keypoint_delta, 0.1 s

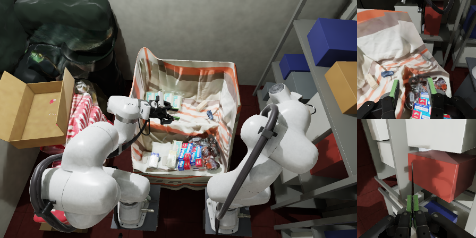R 664 1020 568, 61 79 -12, 78 -62 -8, 6. L -8 910 565, 90 43 11, 13 0 -99, 50. Camera 1240, 0 86 51, 100 0 0

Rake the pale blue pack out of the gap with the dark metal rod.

R501510507510495513501501515 L500500500500500504501500495
